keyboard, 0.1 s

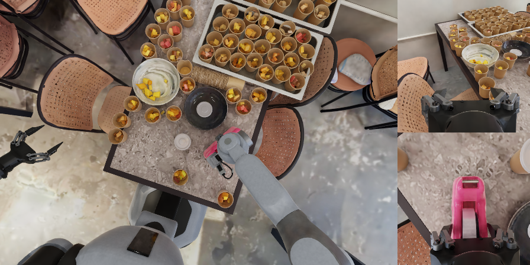R 117 973 -13, 3 100 2, -64 0 77, 71. L -522 790 32, 53 59 61, 75 1 -66, 90. Camera 1053, 0 100 5, 100 0 0

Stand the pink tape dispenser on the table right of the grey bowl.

R> d8 w7 k1 e4 j1 x19
